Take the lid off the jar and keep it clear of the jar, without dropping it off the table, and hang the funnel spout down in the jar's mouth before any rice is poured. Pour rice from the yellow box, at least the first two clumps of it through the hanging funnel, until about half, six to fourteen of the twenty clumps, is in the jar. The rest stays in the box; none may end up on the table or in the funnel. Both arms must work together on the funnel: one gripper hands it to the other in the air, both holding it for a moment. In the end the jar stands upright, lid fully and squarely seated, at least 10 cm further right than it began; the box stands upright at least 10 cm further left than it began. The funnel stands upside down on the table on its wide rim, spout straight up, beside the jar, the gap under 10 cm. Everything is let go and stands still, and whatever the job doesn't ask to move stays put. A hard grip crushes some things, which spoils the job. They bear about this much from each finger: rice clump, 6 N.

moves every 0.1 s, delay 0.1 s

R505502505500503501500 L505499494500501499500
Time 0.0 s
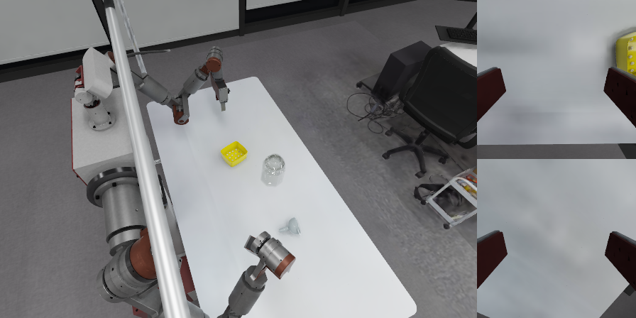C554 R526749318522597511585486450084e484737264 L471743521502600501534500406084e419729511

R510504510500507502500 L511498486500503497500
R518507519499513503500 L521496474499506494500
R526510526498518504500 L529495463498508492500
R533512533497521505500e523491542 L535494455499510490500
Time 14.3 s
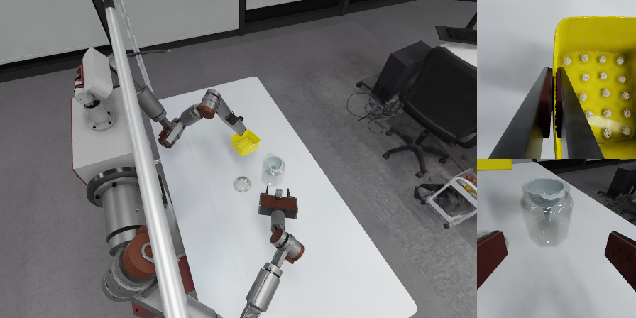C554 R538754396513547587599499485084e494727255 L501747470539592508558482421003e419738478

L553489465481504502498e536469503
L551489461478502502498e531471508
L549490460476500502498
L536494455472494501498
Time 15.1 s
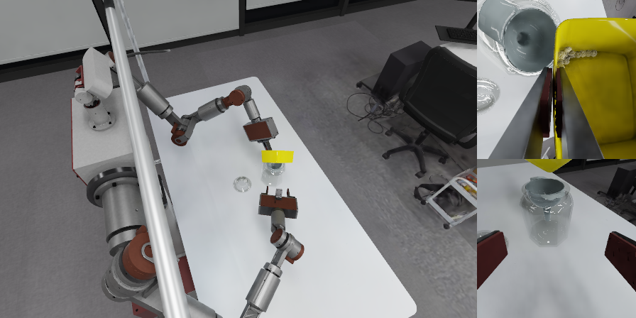C554 R538754396513547587599499485084e494727255 L532742435541575448566436459003e432727471

L497507479475493502498e476519498
L498506489479496501498e480517513
L498507497482499500498
L499506501484499500498
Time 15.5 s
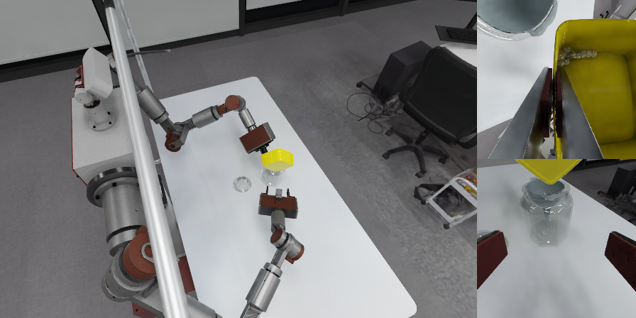C554 R538754396513547587599499485084e494727255 L531744425546549426570429497003e421736468

L500504503485500499498e489508522
L500504502489501499498e491507529
L499504504493500500498
L499501501497500500498
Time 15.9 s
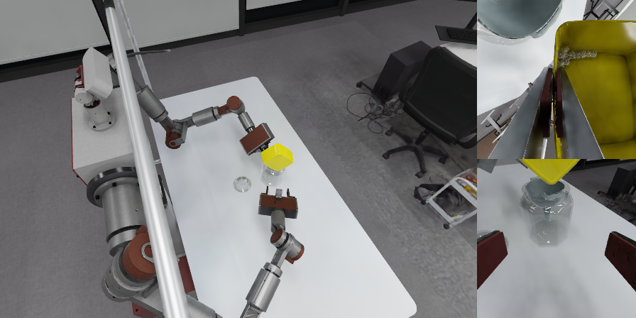C554 R538754396513547587599499485084e494727255 L531746426547533418570429511003e417739475

Le499500507
Le499500507
hold
hold
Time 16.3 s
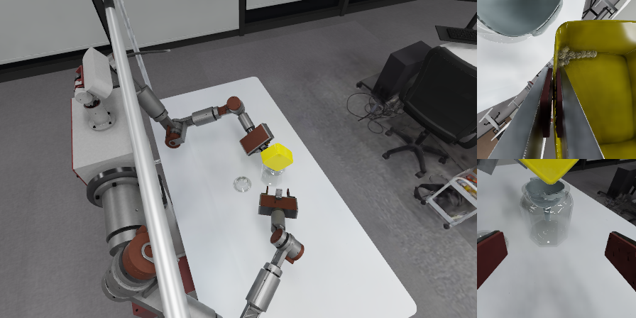C554 R538754396513547587599499485084e494727255 L531746426547532418569429512003e416739477

hold
L501499505485498498498
L503499511471496496498
L502502504496497500498e491505515
L501503495525499504498e499500527
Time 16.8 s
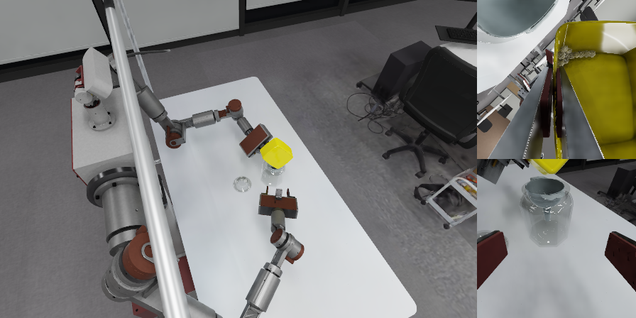C554 R538754396513547587599499485084e494727255 L531747428550515414568432527003e414740477

L500501496519500500498
L500500500505500499498
hold
hold
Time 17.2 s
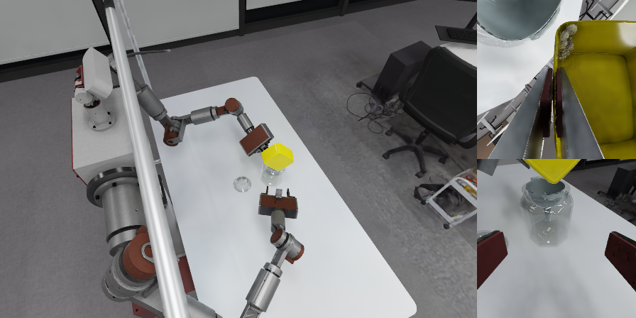C554 R538754396513547587599499485084e494727255 L532746427550531419568428514003e414740482

hold
hold
hold
hold
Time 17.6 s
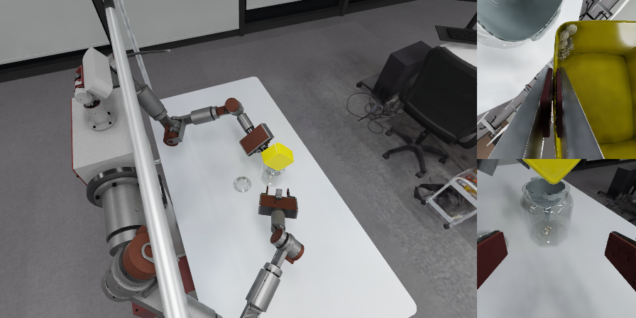C554 R538754396513547587599499485084e494727255 L532746427550532419568428514003e414741482

L500499503486500498498
L500497506473500497498
L501501502497499501498
L501503495523499503498e504496525
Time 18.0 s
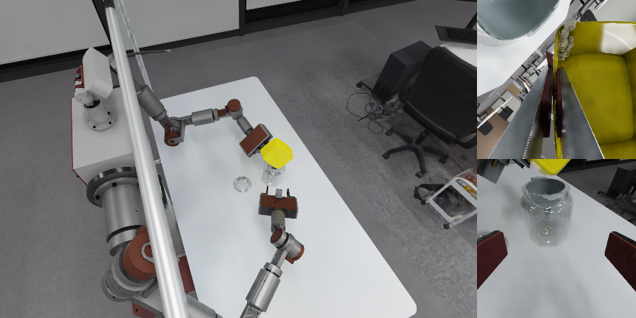C554 R538754396513547587599499485084e494727255 L531747429550517415568431526003e413741482

L500501496517500500498e503496522
L500501501505501499498
hold
hold
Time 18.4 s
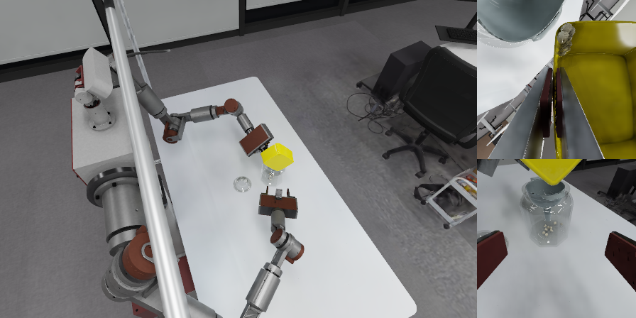C554 R538754396513547587599499485084e494727255 L531747427550532419568429514003e414740488

hold
hold
hold
L500499500503499500498
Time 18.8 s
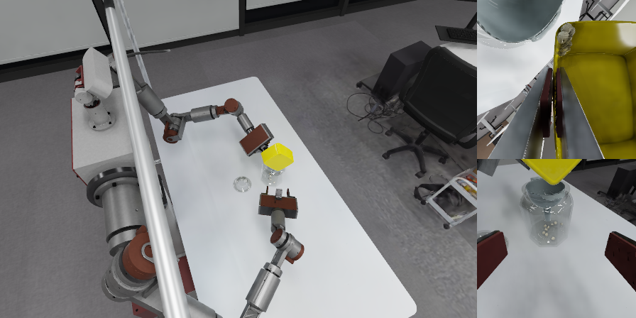C554 R538754396513547587599500485084e494727255 L532747427550532419568428514003e414740488

L500498499507499500498
L500495497514500501498
L500493497519499502498e515488515
L501492506524501500498e522481522
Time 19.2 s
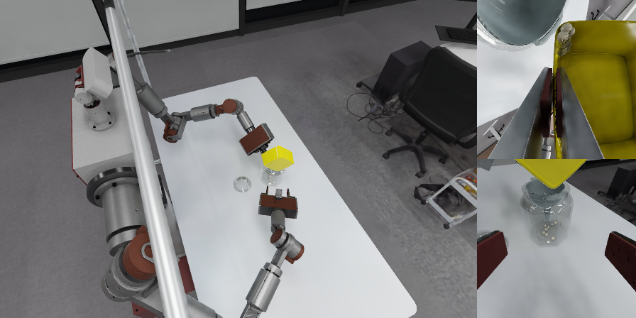C554 R538754396513547587599500485084e494727255 L531746426550545426570429504003e417738489

L501494515528503500498
L503496534531504500498
L503500551534507499498
L500504560532508499498
